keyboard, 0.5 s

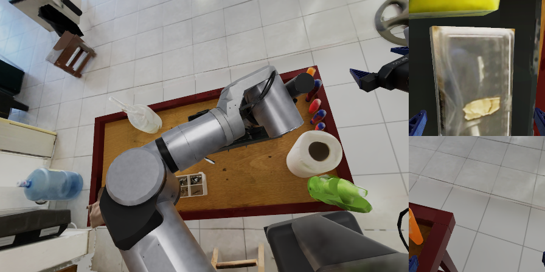R 292 539 324, -31 57 76, 92 -1 38, 103. L -50 609 239, -30 91 27, -19 -34 92, 89. Camera 703, -28 92 27, 96 29 0

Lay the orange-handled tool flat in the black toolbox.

L> d11 r71 s16
